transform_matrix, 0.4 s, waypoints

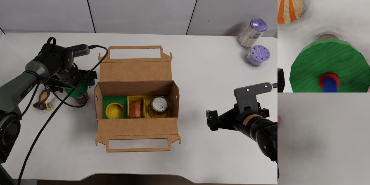R 250 -255 190, 56 12 -82, 21 -98 0, 96. L 365 216 106, 8 2 -100, 19 -98 -1, 91. Camera 10 5 863, 40 -1 -91, 0 -100 1
right matrix: 0.802 0.212 0.558 0.250 0.176 -0.977 0.118 -0.255 0.571 0.004 -0.821 0.190; gripper: 0.096
left matrix: 0.979 0.189 0.079 0.365 0.188 -0.982 0.023 0.216 0.082 -0.007 -0.997 0.106; gripper: 0.091

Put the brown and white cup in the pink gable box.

right matrix: 0.802 0.212 0.558 0.250 0.175 -0.977 0.118 -0.255 0.571 0.003 -0.821 0.190
left matrix: 0.978 0.190 0.083 0.366 0.189 -0.982 0.022 0.216 0.085 -0.006 -0.996 0.106; gripper: 0.087
